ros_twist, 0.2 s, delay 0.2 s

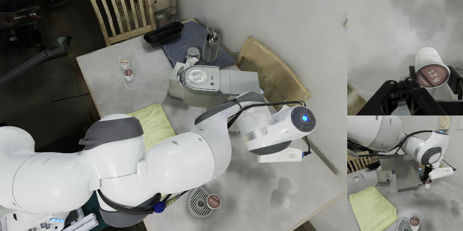R 772 -182 84, 17 24 -95, -86 50 -3, 48. Camera 291 -336 888, 27 44 -86, 86 -51 0

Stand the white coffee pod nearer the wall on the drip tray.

twist: {linear: {x: -0.090, y: -0.028, z: 0.041}, angular: {x: -0.02, y: 0.01, z: -0.61}}
gripper: {position: 0.007}
